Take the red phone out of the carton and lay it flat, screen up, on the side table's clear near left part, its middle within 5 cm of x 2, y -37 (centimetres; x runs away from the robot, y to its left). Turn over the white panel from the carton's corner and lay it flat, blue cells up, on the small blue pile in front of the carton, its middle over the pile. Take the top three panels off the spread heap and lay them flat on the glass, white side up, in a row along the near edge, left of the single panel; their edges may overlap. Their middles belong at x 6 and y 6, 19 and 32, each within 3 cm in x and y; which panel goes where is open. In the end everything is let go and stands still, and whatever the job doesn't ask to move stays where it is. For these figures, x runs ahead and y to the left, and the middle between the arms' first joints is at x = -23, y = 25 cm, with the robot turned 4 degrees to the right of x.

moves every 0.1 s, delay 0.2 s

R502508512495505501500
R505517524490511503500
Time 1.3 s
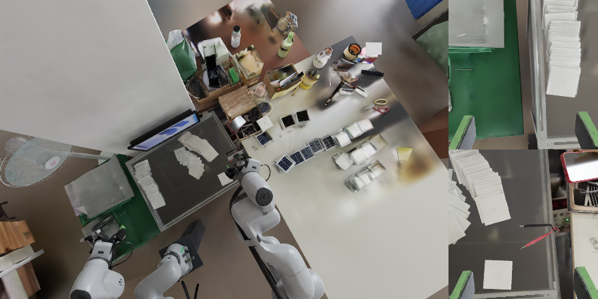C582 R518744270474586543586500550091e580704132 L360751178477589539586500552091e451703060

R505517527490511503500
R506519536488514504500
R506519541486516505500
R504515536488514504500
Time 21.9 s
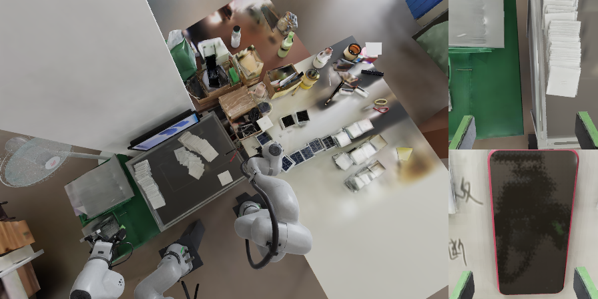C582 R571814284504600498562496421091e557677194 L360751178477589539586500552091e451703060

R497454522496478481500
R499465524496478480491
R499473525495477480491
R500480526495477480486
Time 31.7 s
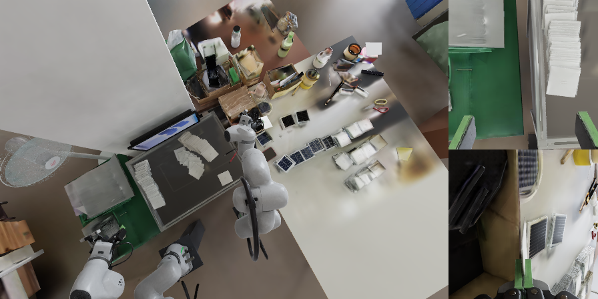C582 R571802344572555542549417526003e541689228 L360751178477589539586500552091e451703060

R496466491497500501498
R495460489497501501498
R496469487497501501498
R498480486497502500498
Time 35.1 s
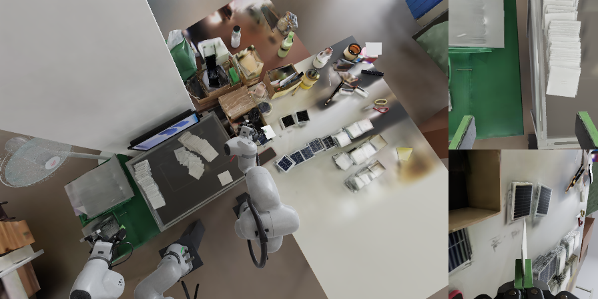C582 R573789320574552543543414528003e547679206 L360751178477589539586500552091e451703060

R499492492461469472498
R499493497455465469498
R499494498452464467498
R499494498451463467498
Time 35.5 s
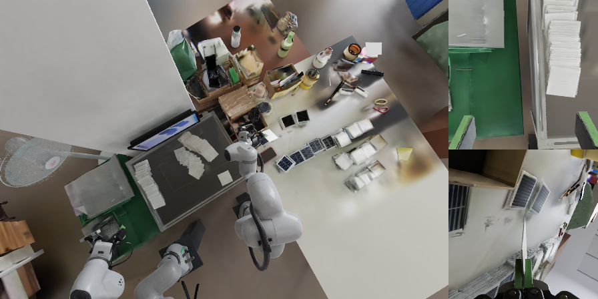C582 R573788316574551545513424564003e549678201 L360751178477589539586500552091e451703060

R499494499450463467498
R499494499450463467498
R499494498450463467498
R499494498450464467498
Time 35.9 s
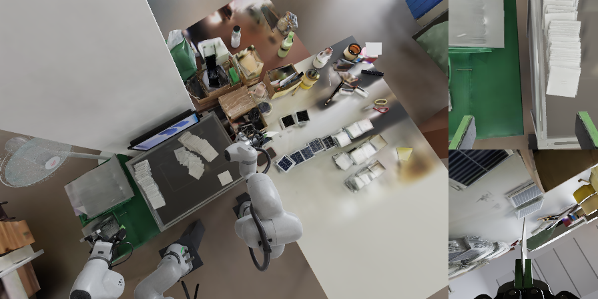C582 R573788317574551545466471589003e549678201 L360751178477589539586500552091e451703060

R499495498450464467498
R499495498450464467498
R499495498450464467498
R499495498450464467498
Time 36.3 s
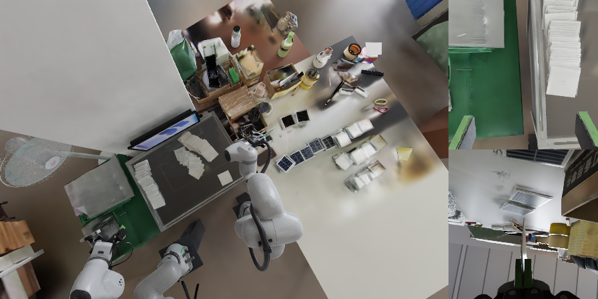C582 R573788316574551545436533569003e549678200 L360751178477589539586500552091e451703060

R498495499450463467498
R498495499450463467498
R500509496462471474498
R502523494475478480498
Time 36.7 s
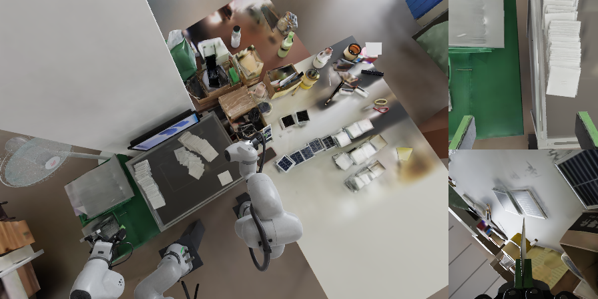C582 R573788316574550544439578513003e549678201 L360751178477589539586500552091e451703060

R502526494486486487498
R503536494489489489498
R503541496490490489498
R503534498493492491498
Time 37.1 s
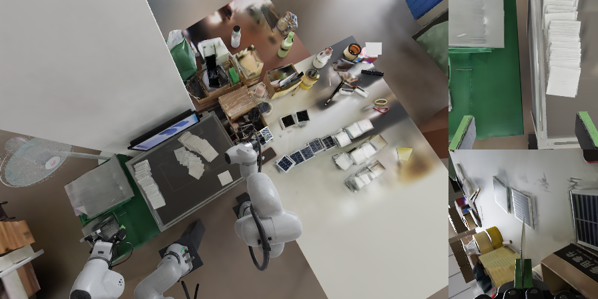C582 R574794314574548546452587486003e548679203 L360751178477589539586500552091e451703060

R502533500495494494498
R501530502498495496498
R500526504500496497498
R500524505501497498498
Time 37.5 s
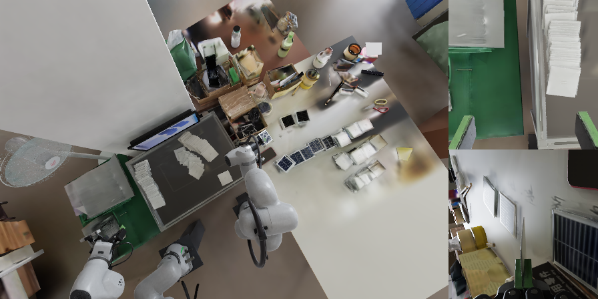C582 R574804312575547547460588475003e546681210 L360751178477589539586500552091e451703060

R499522506
R499518507
R498515508503499500498
R498512509503499500498
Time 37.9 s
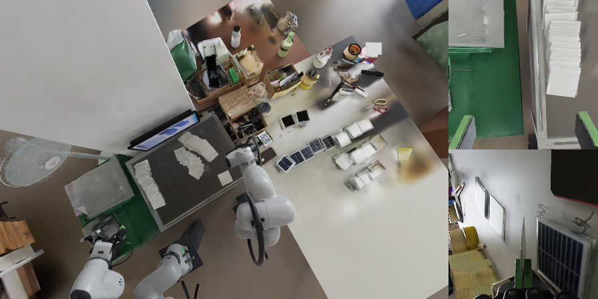C582 R575811311575547547461588473003e544682215 L360751178477589539586500552091e451703060

R498511509503498500498
R497511509503498500498
R497512508503498500498
R497511507502498500498
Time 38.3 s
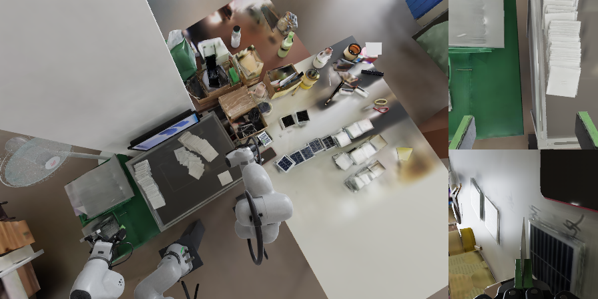C582 R575814311575547547461588474003e543684218 L360751178477589539586500552091e451703060

R497509507502498500498
R497506508503498500498
R497504508503498500498
R497503507503498500498
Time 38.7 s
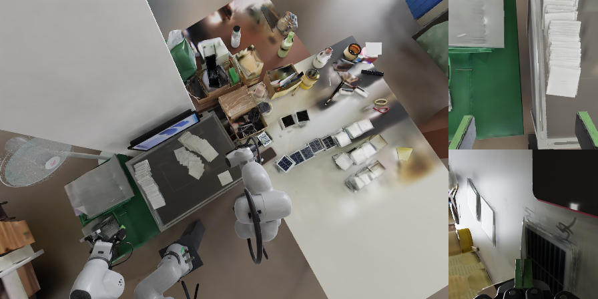C582 R575816311575547547461588474003e542685220 L360751178477589539586500552091e451703060

R497503507503498500498
R497503507503498500498
R498503505
R499503503
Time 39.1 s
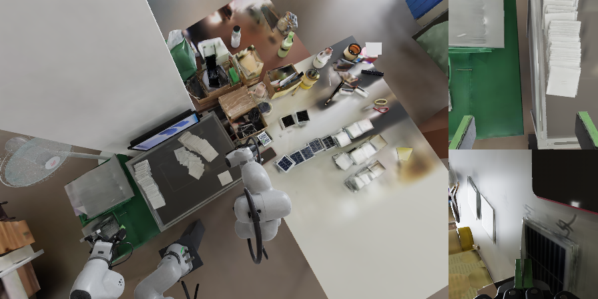C582 R575816312574546548462589475003e542685221 L360751178477589539586500552091e451703060

R500502502
hold
hold
hold
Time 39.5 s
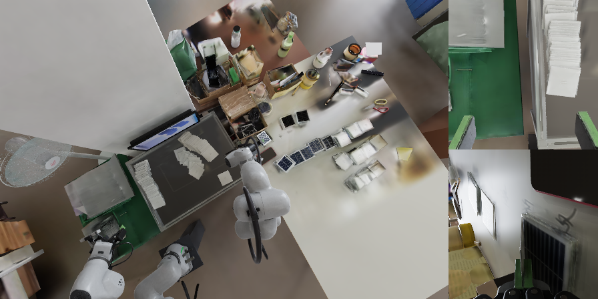C582 R574816313574545550462589475003e541685221 L360751178477589539586500552091e451703060

hold
hold
R500501499499500500514 L510508508499499499500
R500500499499500500514 L519516516498497498500
R500500499499500500512 L528524524497496497500
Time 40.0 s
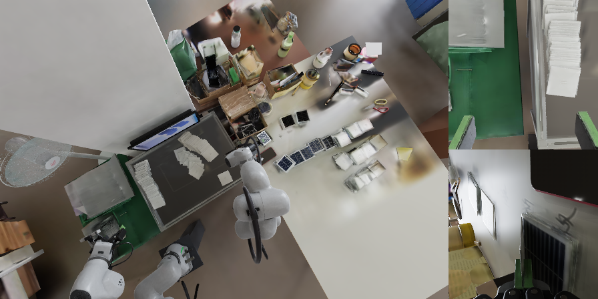C582 R574816313574545550462589475004e541686222 L360751178477589539586500552091e451702060

L526522523497496497500
L526524526498496497500
L527524528498496497500
L530527530498495496500
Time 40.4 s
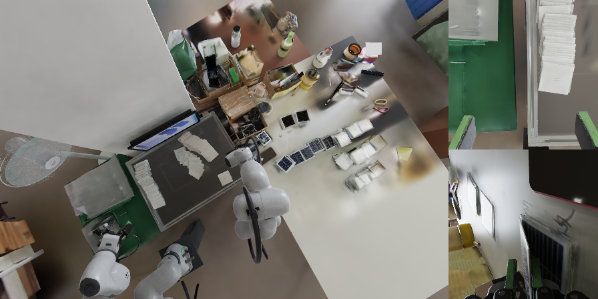C582 R575817313574545549462589475016e541686222 L367756183478591534584500555091e450700063

L525523525499496497500
R496499497 L525523526499496497500
R491499494 L527525527499495496500
R488499491 L530527529498495496500
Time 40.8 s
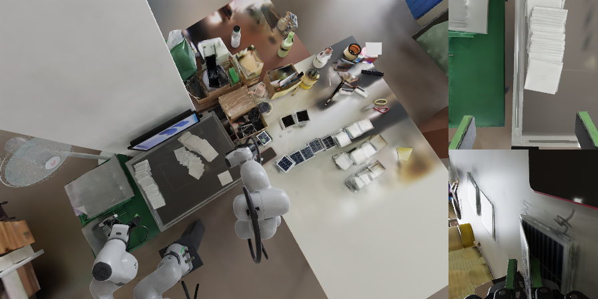C582 R574817313574545549462589475016e541686222 L375763190479593530582500558091e447696067

R488499490 L525523525499496497500
R488498487 L526523526499496497500
R488498485 L527523527499496496500
R487497483 L531525530498495496500
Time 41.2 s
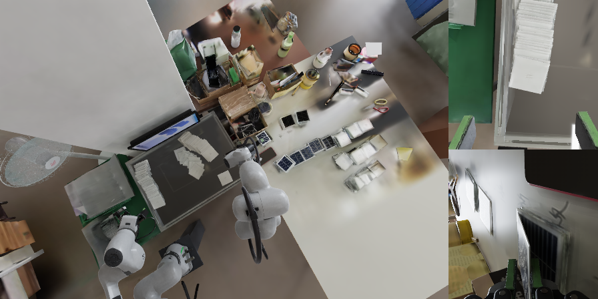C582 R571817313573546550462589474016e540686222 L382770196481594526579499561091e445691072

R490496484 L525519526498496497500
R491490484 L526520528498496496500
R492484484 L528521531498495496500
R491480483 L532524533498495495500
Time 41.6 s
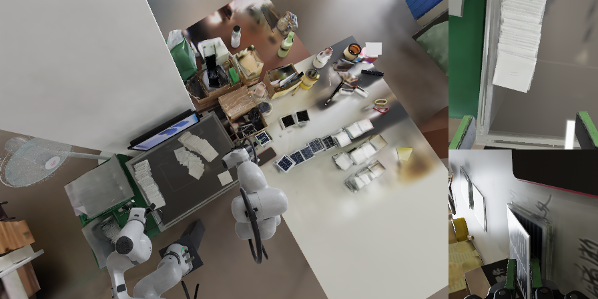C582 R567818311573547550462588474016e539685221 L390777202482596523577499564091e442687079

R493481484 L527520528498496496500
R495474484 L527521529498496496500
R497468484 L529522531498495495500
R497462484 L532524533498495495500
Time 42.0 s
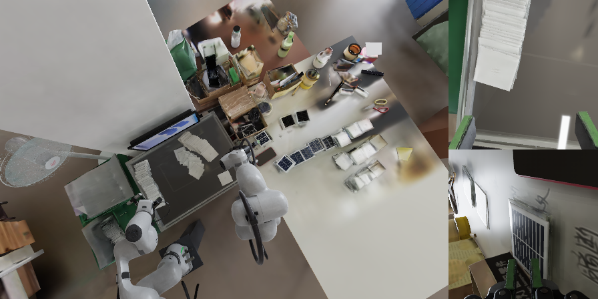C582 R564815310573546550461589475016e540684217 L397783209484597519574499567091e439683088

R498467485 L526520528499496496500
R501463486500501498527 L525522529498496496500
R504460488499502498527 L525523530498495496500
R506455489499502498524 L528525533497494496500
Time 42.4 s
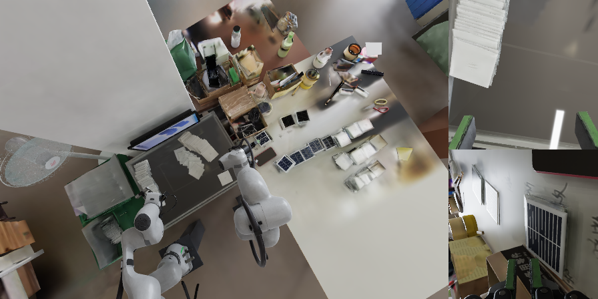C582 R563807309573546551461589475018e542681210 L406789215487598515572499570091e436680098

R506462489499501499514 L522521528498496497500
R508461489499501499529 L523522529498496497500
R511460489499502499524 L524523531498495497500
R513456490499502499522 L527525533498495496500
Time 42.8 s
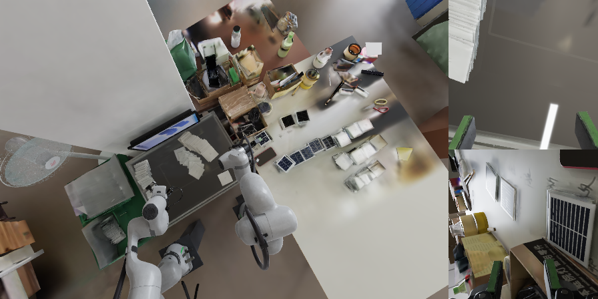C582 R563796310573546551462589475045e546679202 L414796222490599512568499573091e431678109

R511464490498502499512 L523520529498496497500
R512463490498502499527 L524522530498496496500
R512461490498502499524 L525523531498496496500
R513458491498502499522 L529526534498495496500
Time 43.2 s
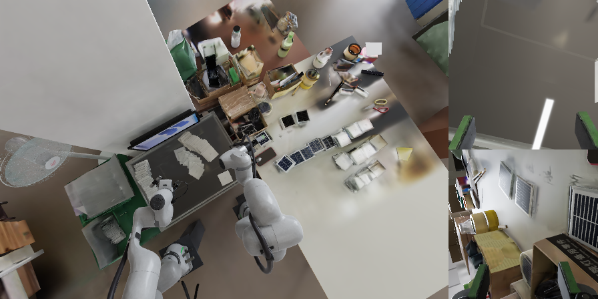C582 R565785311573545551462589476069e550677194 L421802228491599508565500576091e426678121

R511465491499502499512 L525522529498496496500
R509476491 L527523530498496495500
R507488490 L528524531498495495500
R506496490498502499500 L532526533497495495500
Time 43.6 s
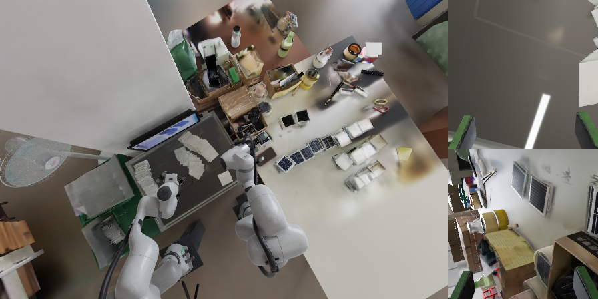C582 R567775311573545551462589476091e553677187 L428809235494600505562500578091e418680133

R506499490497502499500 L528521527498496496500
R506500490497503499500 L528524526498496496500
R506500490498503499500 L526527526499496497500
R505499492 L526529527500496498500
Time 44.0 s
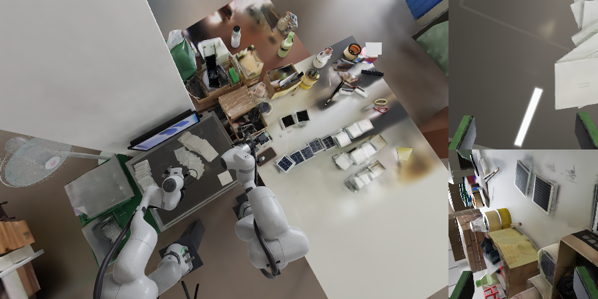C582 R567774311573545551462589476091e554677186 L436815242498600503559499581091e412685145

R503498494 L523525523501497498500
R501498496 L521524521503497498500
R500498498 L517522519505497498500
L514520517506497499500
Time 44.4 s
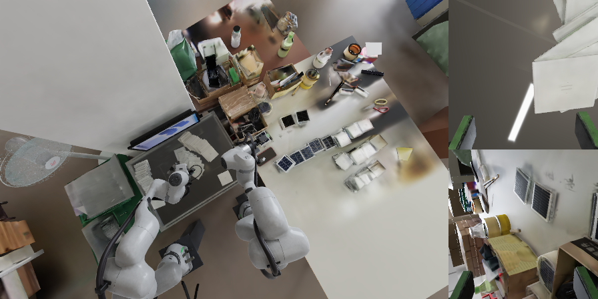C582 R568774309574546549462589475091e554677185 L443823247501600502556498583091e409690154

L512517514506498499500
L510514512505498499500
L508511511505499500500
L507509511505499500500
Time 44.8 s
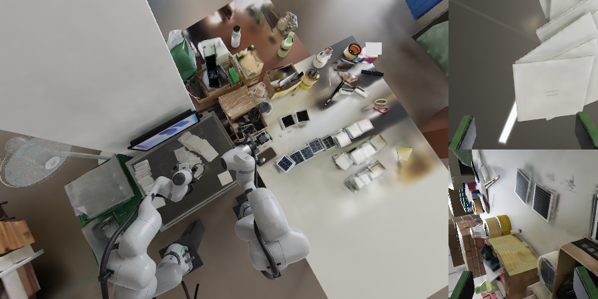C582 R568774309574545549462589475091e554677184 L447828250502600506554494584091e409693159

L507508510505499500500
L507508509504499500500
L506508509504499500500
L505507508503499500500
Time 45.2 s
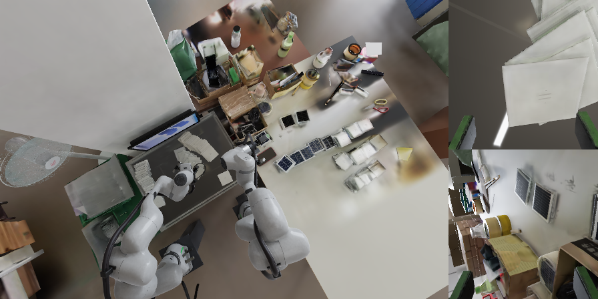C582 R568774309575545549462589475091e554677184 L448831252502600509554491584091e410695161

L504504507503499500500
L503502506
L502501506
L501501505
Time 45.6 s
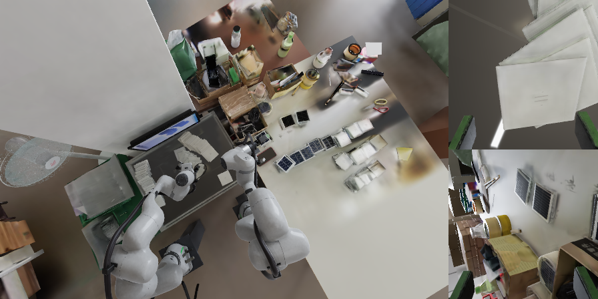C582 R568774309575545549462589475091e554677184 L449832253502600510553491584091e410696162

L501501505
L501501504
L501500502
hold
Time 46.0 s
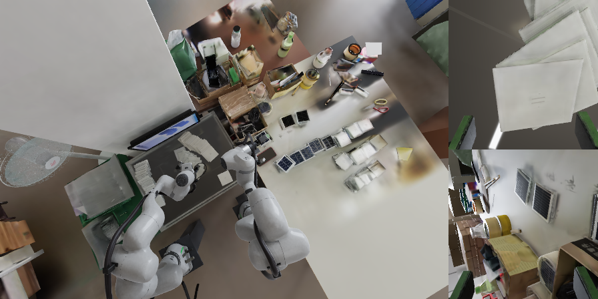C582 R568774309575545549462589475091e554677184 L450832254502599511553489584091e410696162

hold
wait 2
L499512503
L498521506500501499500
L499528508
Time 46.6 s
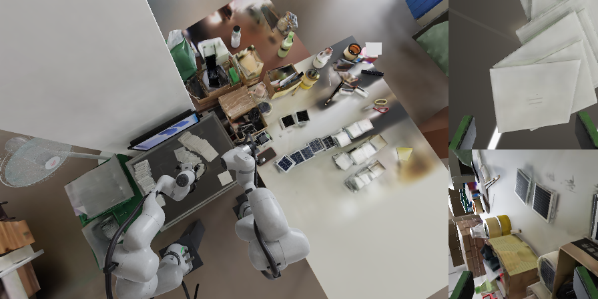C582 R568774309575545549462589475091e554677184 L449833254502599512553489584091e410697164

L500528507
L500525506
L501516504
L502508504
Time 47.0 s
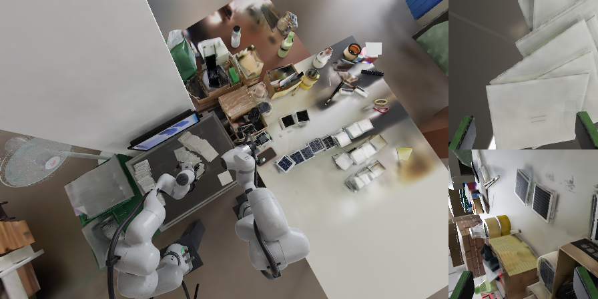C582 R568774309575545549462589475091e554677185 L449840255503599512553489584091e410700167

L502503503
L502500505
L503499505
L503500506
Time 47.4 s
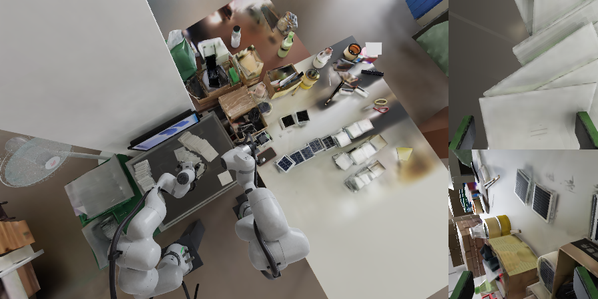C582 R568774309575545549462589475091e554677185 L449843256503599512553488584091e410703169

L504500506
L503501505
L502501504
L501502502
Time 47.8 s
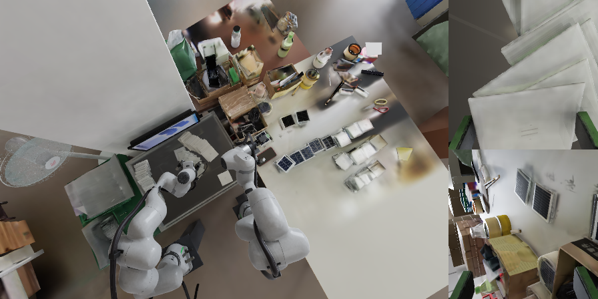C582 R568774309575545549462589475091e554677185 L450842258504599513553487584091e410703170

L500502501
L500504501
L499505501
L499506501
